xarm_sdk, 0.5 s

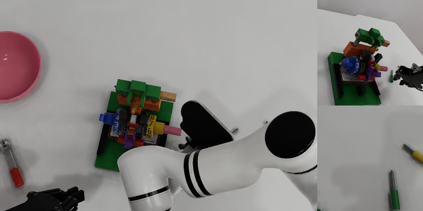R 306 -103 50, 30 -36 -88, -79 -61 -1, 23. L 233 133 172, 37 -77 -53, -48 -64 60, 11. Camera 102 9 1035, 30 -3 -95, -9 -100 0
right.set_servo_cartesian([305.7, -102.6, 49.9, -179.2, -27.9, -52.5])
right.set_gripper_position(318)
left.set_servo_cartesian([232.5, 133.3, 172.0, 131.5, -37.3, -2.6])
left.set_gripper_position(158)

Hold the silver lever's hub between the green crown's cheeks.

right.set_servo_cartesian([301.7, -95.1, 49.9, -179.5, -24.6, -52.7])
right.set_gripper_position(324)
left.set_servo_cartesian([232.6, 133.3, 172.0, 131.6, -37.3, -2.6])
left.set_gripper_position(143)
